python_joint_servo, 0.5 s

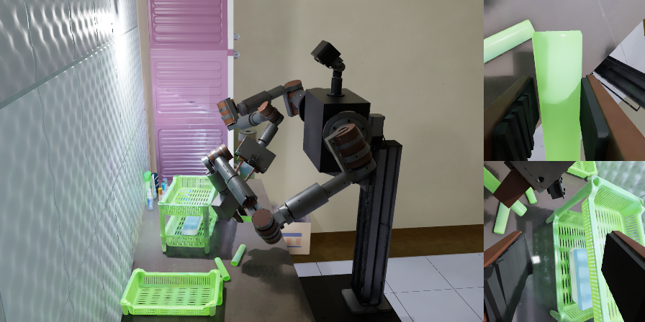R joints -17 98 19 -104 28 97 19, 343 86 277, 58 47 -66, 81 -23 55, 43. L joints 30 73 -40 -86 -89 109 -34, 357 200 152, -45 -22 -87, -55 -70 46, 23. Camera 528 1773 958, -10 -93 -34, -99 11 0
right.servo_j([-0.303, 1.708, 0.336, -1.814, 0.496, 1.701, 0.328])
right.gripper.move(0.043)
left.servo_j([0.527, 1.280, -0.700, -1.495, -1.545, 1.908, -0.597])
left.gripper.move(0.023)

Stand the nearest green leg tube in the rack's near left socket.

right.servo_j([-0.159, 1.838, 0.184, -1.714, 0.636, 1.600, -0.142])
right.gripper.move(0.044)
left.servo_j([0.484, 1.355, -0.810, -1.332, -1.674, 1.809, -0.941])
left.gripper.move(0.019)
